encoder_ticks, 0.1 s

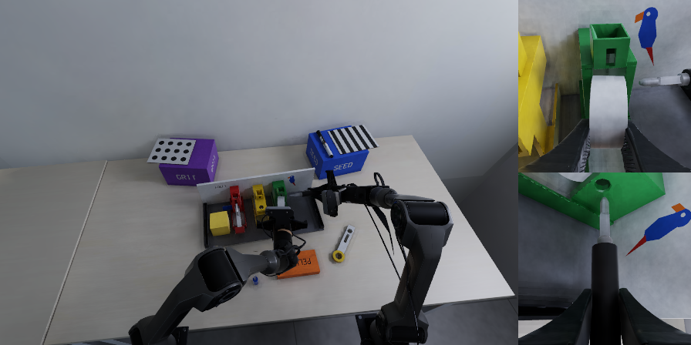R joints -6 120 -62 -90 -47 -12, 447 -191 66, 49 67 -55, 71 7 70, 20. L joints -63 131 -74 -80 -52 39, 377 -60 67, 92 -8 -39, -8 -100 2, 24. Camera -77 17 874, 62 -1 -79, -6 -100 -3
1975,3413,1339,1023,1510,1915,20,1327,3538,1211,1137,1461,2497,24

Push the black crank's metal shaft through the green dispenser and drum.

1975,3413,1339,1023,1510,1915,0,1314,3568,1155,1064,1427,2545,0
